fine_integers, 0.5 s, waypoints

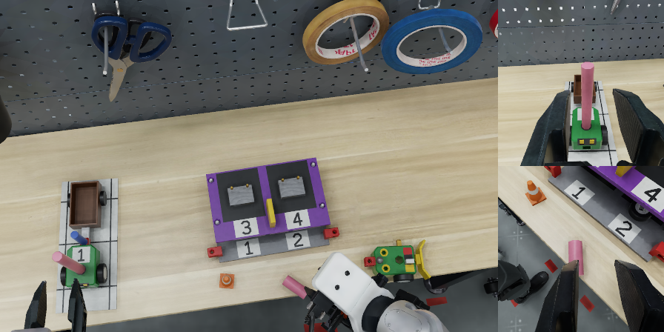R 205 -45 52, 50 50 -70, 73 -68 3, 27. L 216 270 126, 98 -1 -18, -1 -100 0, 33. Camera 107 55 787, 35 -3 -94, -10 -100 0
20534,-4522,5187,-24393,-10782,-10388,2720,21644,27032,12605,24062,-61,20111,3286

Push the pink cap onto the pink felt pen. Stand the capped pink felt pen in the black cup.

19706,-3553,3380,-24311,-10734,-9893,2748,21617,27025,12555,24054,-50,20112,3166
